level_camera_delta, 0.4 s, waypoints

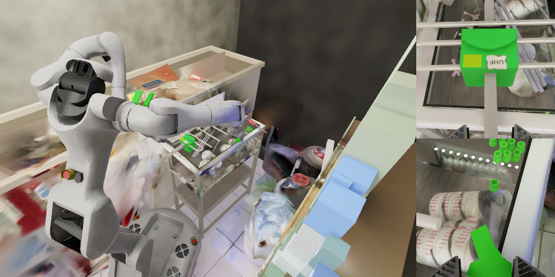R 217 959 1104, 24 86 44, 87 1 -49, 47. L -227 841 922, 37 85 39, 73 -1 -68, 38. Camera 978, 0 66 75, 100 0 0

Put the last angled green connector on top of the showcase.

R501499501500500500453 L500500500500500500501
